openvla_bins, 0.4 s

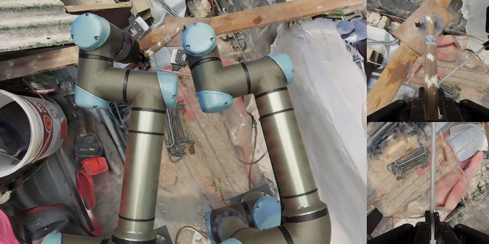R 70 -134 1082, 11 15 98, 23 -97 12, 6. L -117 -188 1024, 26 -1 97, 64 75 -16, 22. Camera 1499, 0 -19 -98

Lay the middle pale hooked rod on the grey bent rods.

111 167 204 135 127 182 0 128 128 128 128 128 128 0
